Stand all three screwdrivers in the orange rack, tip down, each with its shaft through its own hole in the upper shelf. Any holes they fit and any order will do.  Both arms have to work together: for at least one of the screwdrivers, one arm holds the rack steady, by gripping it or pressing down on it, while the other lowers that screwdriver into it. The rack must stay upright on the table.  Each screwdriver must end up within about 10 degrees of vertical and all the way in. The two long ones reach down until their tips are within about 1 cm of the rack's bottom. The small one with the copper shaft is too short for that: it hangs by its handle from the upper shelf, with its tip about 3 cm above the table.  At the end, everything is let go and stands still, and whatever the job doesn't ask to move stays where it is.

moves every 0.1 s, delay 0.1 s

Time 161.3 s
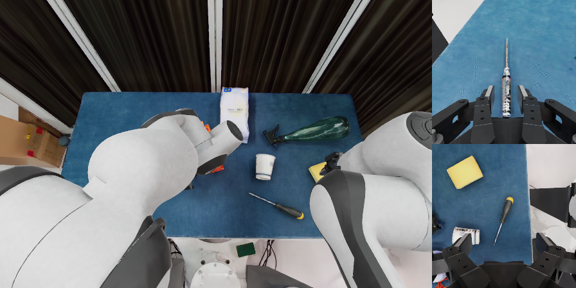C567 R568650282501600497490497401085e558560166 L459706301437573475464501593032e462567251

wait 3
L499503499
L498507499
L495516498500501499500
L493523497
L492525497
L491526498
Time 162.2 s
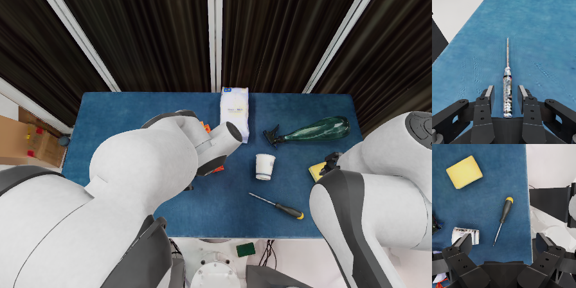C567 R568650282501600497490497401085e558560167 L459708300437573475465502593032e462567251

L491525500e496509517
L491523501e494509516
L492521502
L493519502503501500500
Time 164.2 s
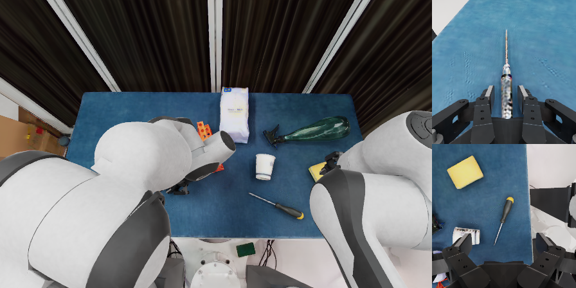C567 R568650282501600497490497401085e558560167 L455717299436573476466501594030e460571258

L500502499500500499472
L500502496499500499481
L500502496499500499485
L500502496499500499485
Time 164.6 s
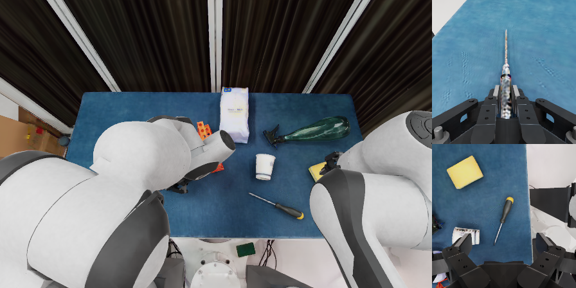C567 R568650282501600497490497401085e558560167 L454717300436574477466500594016e460571258

L500502496499500499485
L500502496
L500502496
L500502496
L500502496
L500502496
L500502496
L500502496
L500502496
L500502496
L500502496
L500502496
L500502496
R494502506500500500460 L500502496
R490504512500500501460 L500502496
R479508526499499502460 L500502496
R469512538499498504460 L500502496
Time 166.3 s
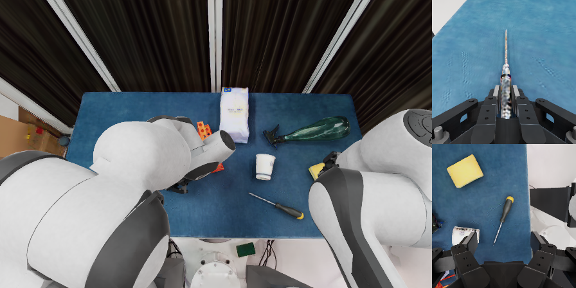C567 R567650283501600496491497400066e558559169 L454717300436574477466500594016e460571258

R455518555499495510460 L500502496
R445523567498492514460 L500502496
R440526575497489518460 L500502496e494501504
R439528579496487520469 L500502496e493501504
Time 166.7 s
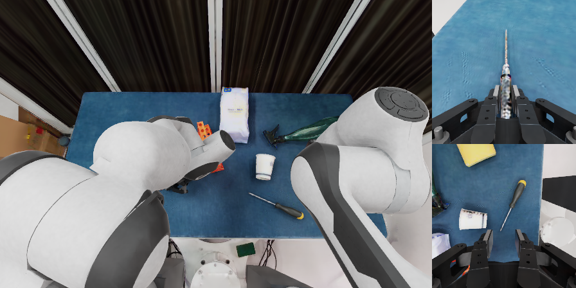C567 R556653295493600495499495400026e561555184 L454717300436574477466500594016e459571258

R439528582496486521479 L500502496
R440528584496486521489 L501502496
R439527584496486521500 L501503496
R438527583496486521500 L501503496
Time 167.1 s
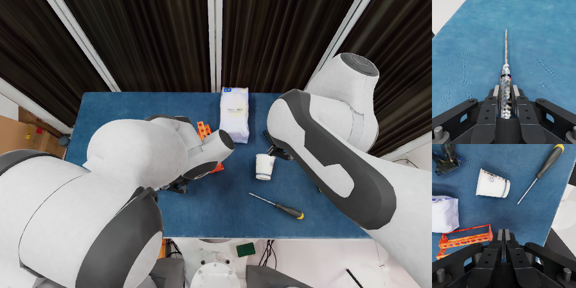C567 R538660315475596489515492401002e560553212 L454717300437574477467501594016e458570258

R434528577496485522500 L501495496
R430529572496485522499 L501488496
R424532564496485523499 L501471497502498499490e486483481
R419534557496485523499 L500454497503497498490e480474468
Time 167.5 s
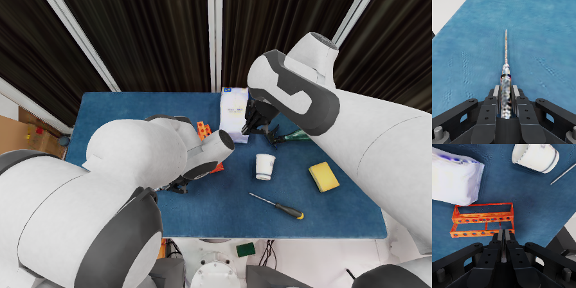C567 R520669335459589480532493405002e557562239 L455717300438575477467501594016e457570257

R417536551497486522499 L500435502514489492490
R417537548497487521499 L499421504523483486490
R427536542498491516499 L503418510531477480490
R437534538499495513499 L507419513536475476490
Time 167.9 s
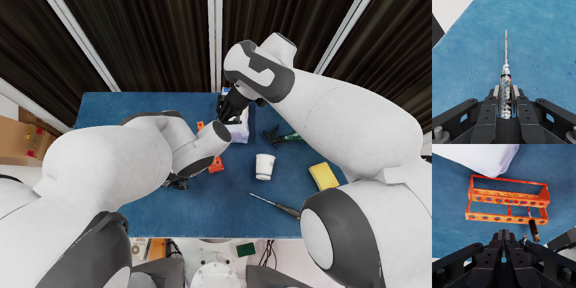C567 R497682346448580469547496412002e553578260 L457704302447582481457493590016e451562247

R457528530499498509499 L514429521538474475490
R472521522500500507499 L519440527539473474490
R485509517500501506499 L525453534538473474490
R491498513500502505499 L529463540537473473490
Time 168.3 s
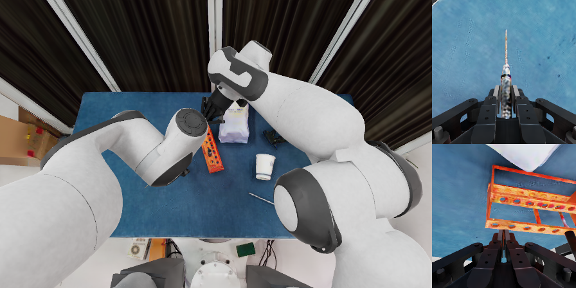C567 R486694352446576465551497414002e549591270 L462685312472596506432476569016e443553223

R492491510501502505499 L531470543536473473490
R493491508501502504499 L531472547536473473490
R493491506500502504499 L532470546536473474490
R493492506500502504499 L530473538530477478490
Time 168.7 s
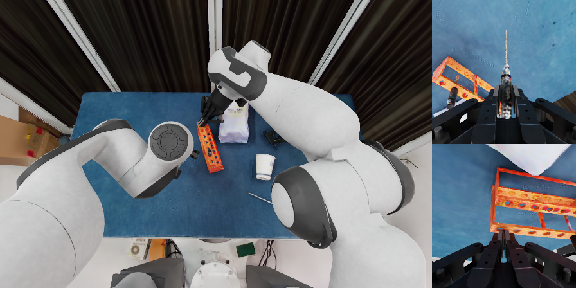C567 R485694354445576465551498414002e549593271 L471676325492592539411476538015e441552217

R494493505500502504499 L527476533525481481490e508502516
R496495503500501503499 L523479530520484483490e505502518
R498497501 L525473529520484483490e506502512
R500499500 L525469528519486484490
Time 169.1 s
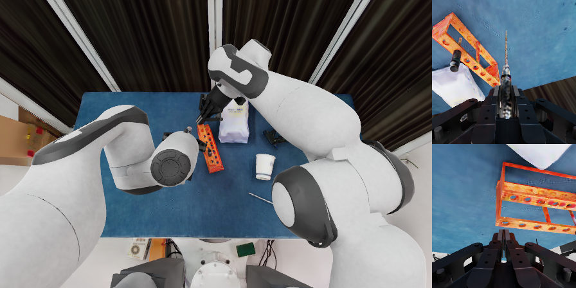C567 R483692355442575466550499413002e549594272 L477672330498583556403484519015e444553218

L529460527522484483490
L527460525520486486490
L528464518517489490490
L528468511513492494490
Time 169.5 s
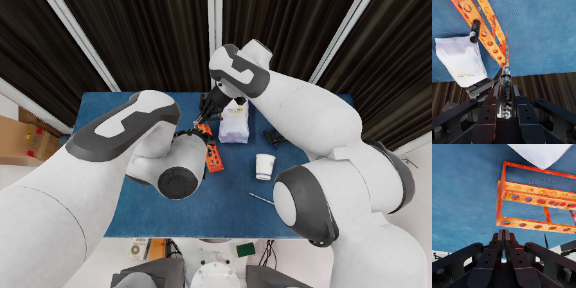C567 R484692355442574466550500413002e550594272 L484667333502574568400497506015e445553218

L520481508510495498490
L511493508508496500490
L503495510507497501490
L500494511505498501490
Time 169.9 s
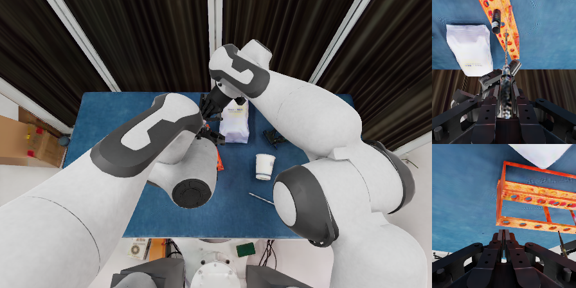C567 R483692355442574466550500413002e549594272 L490665332502570572400501501015e447553217

L500493512504498501490
L500493512504498501490
L500493512504498501490
L500493512504498501490
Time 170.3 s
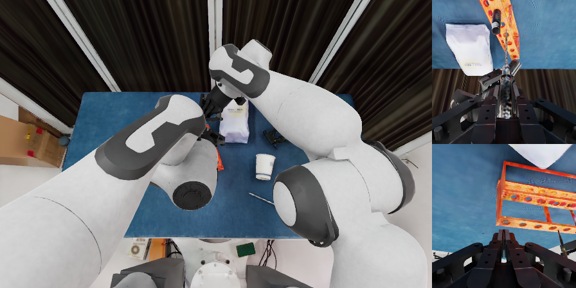C567 R483692355442574466550500413002e549594272 L490665332501569573400501501015e447553217

L502493510503499501490
L504493508
L503494506
L501497503
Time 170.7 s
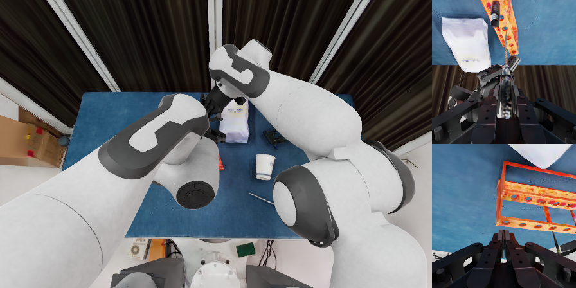C567 R483692355442574466550500413002e549594272 L490664335500567574400500500015e447553218

hold
hold
hold
hold
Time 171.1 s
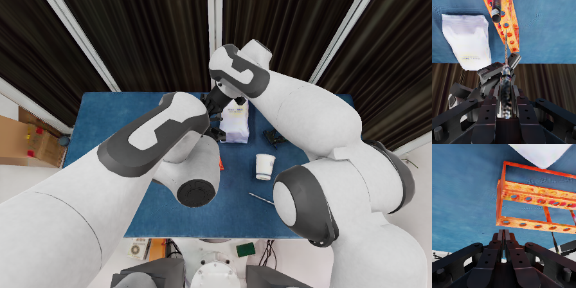C567 R483692355442574466550500413002e549594272 L490663335500567575400501499015e446553218

R500503500
R500508500
R500512500
R500514500
R500512501
R500510502
R500508503
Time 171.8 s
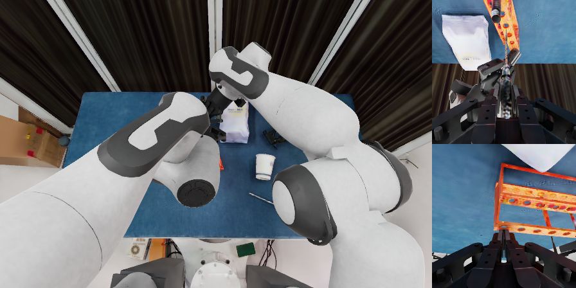C567 R483695354442574465550499414002e549595272 L490663335500567575400500500015e446553218

R500508503
R500509503
R500509503
R500510503
R500511503
R500511503
R500512503
R500512503
R500513503
R500513503 L499502498
R500514503 L499504497
R500514503 L499504497
R500514503 L500503498
R500515503
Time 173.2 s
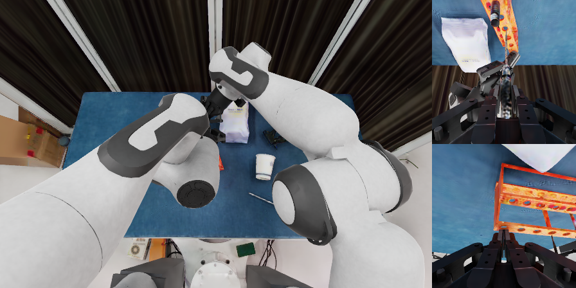C567 R483695354442574465551499414002e549595272 L490664335500567574400500500015e446553218

R500515503
R500515503
R500514503
R500514503
R500514503
R500513503
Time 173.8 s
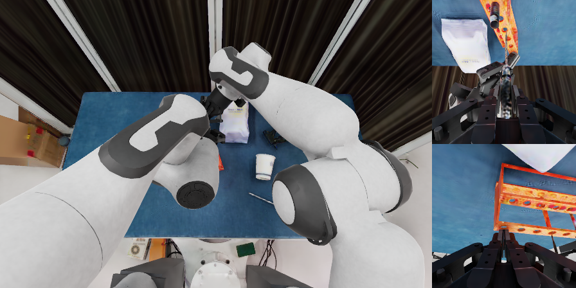C567 R483695354442573465551499414002e549595272 L490665334500567574400500500015e446553218

R500513503
R500513503
R500513503
R500512503
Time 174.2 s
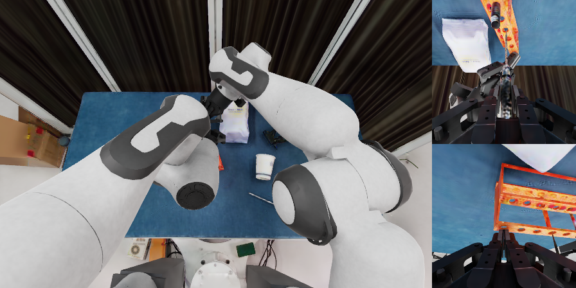C567 R483695354442573465551499414002e549595272 L490665334500567574400500500015e446553218

R500512503
R500512503
R500512503
R500512503
R500512503
R500511503
R500511503
R500511503 L501501501
R500511503 L501502501
R500511503 L501503501
R500511503 L501504501
R500510503 L501504501
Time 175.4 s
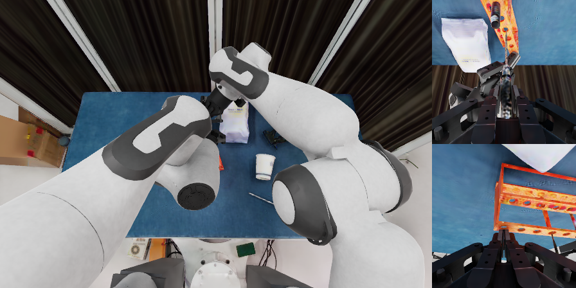C567 R483695354442573465551499414002e549595272 L490665334500567575400500500015e446553218

R500510503 L501505501
R500510503 L501506501
R500510503 L501508501
R500510503 L501510501
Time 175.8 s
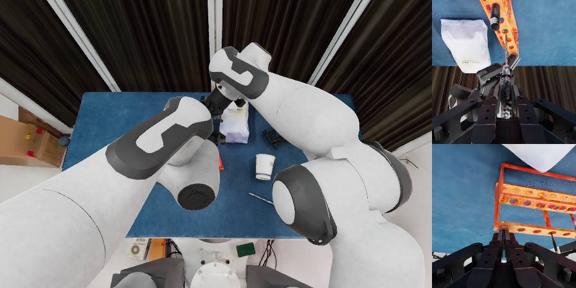C567 R483695354442573465551499414002e549595272 L490666334500566575400500500015e446553219

R500510503 L502508501
R500510503 L502508501
R500510503 L502509502
R500509503 L501509501
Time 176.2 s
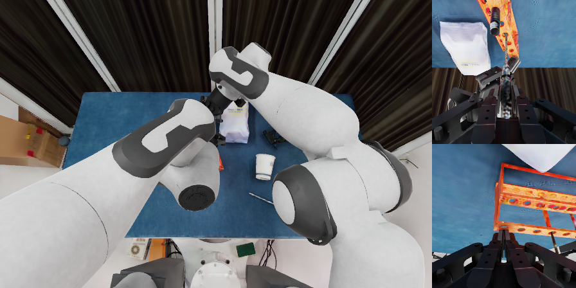C567 R483695354442573465551499414002e549595272 L490668334500566575400500499015e446553221

R500509503 L501510501
R500509503 L501511501
R500509503 L501510501
R500509503 L501510501
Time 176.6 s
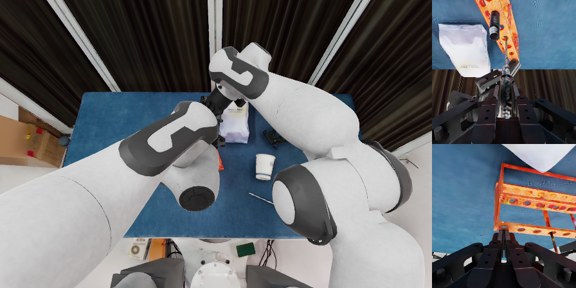C567 R483695354442573465551499414002e549595272 L490671334500566575400500500015e446554224

R500509503 L501511501
R500509503 L501510501
R500509503 L502511501
R500509503 L502511501
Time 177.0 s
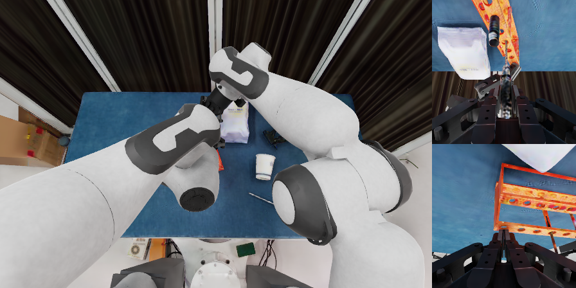C567 R483695354442573465551499414002e549595272 L490674334500566575400500499015e446554226

R500509503 L501510501
R500508503 L501511500
R500508503 L501511500
R500508503 L501510500
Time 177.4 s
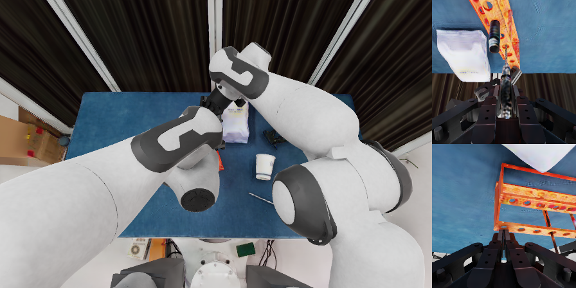C567 R483695354442573465551499414002e549595272 L490676334500566575400500500015e446554229

R500508503 L501511500
R500508503 L501511501
R500508503 L500511501
R500508503 L500511501
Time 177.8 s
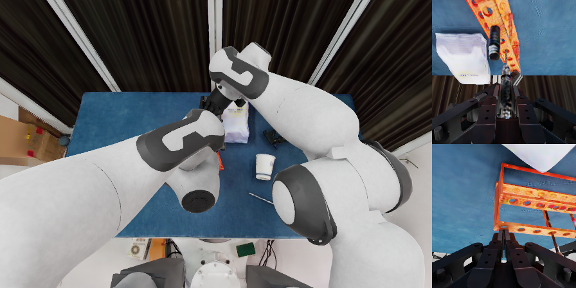C567 R483695354442573465551499414002e549595272 L490679334500566575400500500015e445555231

R500508503 L500511500
R500508503 L501511500
R500508503 L501511500
R500508503 L501512500
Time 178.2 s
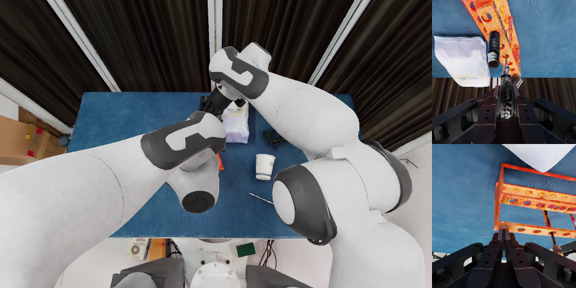C567 R483695354442573465551499414002e549595272 L490681334500566575400500500015e445556233

R500508503 L500511500
R500508503 L500510500
R500508503 L500510500
R500508503 L500509501
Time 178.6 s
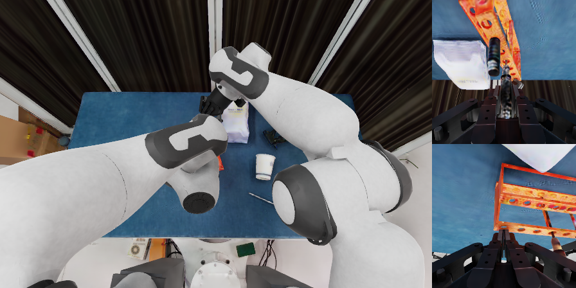C567 R483695354442573465551499414002e549595272 L490684334500566575400500500015e445556236

R500508503 L500508500
R500508503 L500508500
R500508503 L500508500
R500508503 L500508500
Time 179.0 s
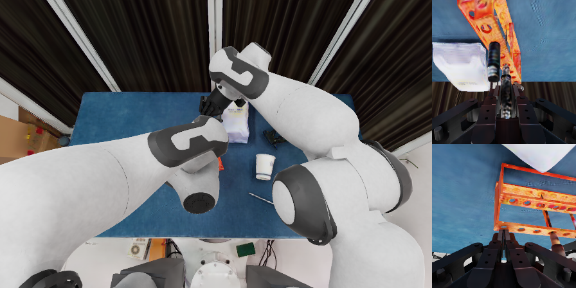C567 R483695354442573465551499414002e549595272 L490686334500566575400500500015e445557237

R500508503 L500508500
R500508503 L500509500
R500508503 L499510499
R500508503 L499510499
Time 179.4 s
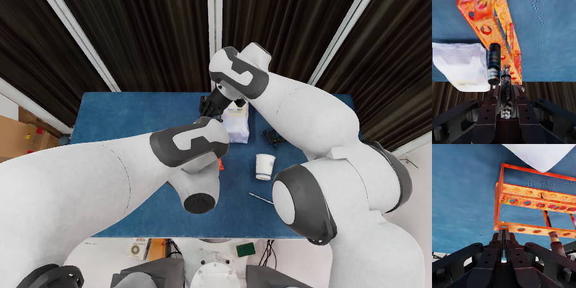C567 R483695354442573465551499414002e549595272 L491686335500566575400500500015e445557238

R500508503 L499510499
R500508503 L500500500500500500490
R500508503
R500508503
R500508503
R499501506 L500500500500500500523
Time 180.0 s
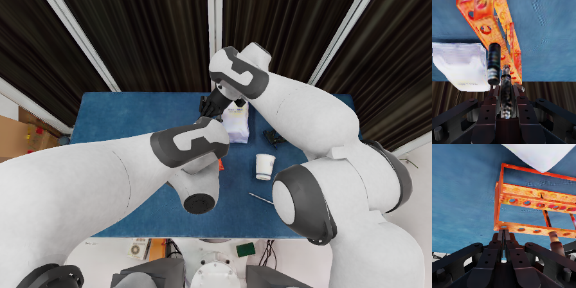C567 R483695354442573465551499414002e549595272 L491686335500566575400500500015e445557238

R498493508 L500500500500500500523
R497476514500502499540 L500500500500500500523
R495459519499503499540 L499501499500500500514
R493437525491509499538 L499497496500500500505
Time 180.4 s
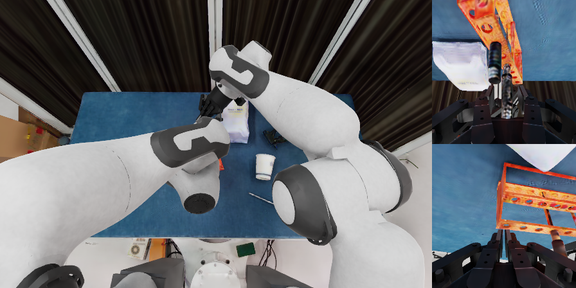C567 R483694355442574466550500414005e549595272 L491686335500565576400501500033e445557238

R493421528485515498529 L499492493
R494414529475525498519 L498482487
R495415530468532498510 L497471481
R513433518463536498500 L496463475
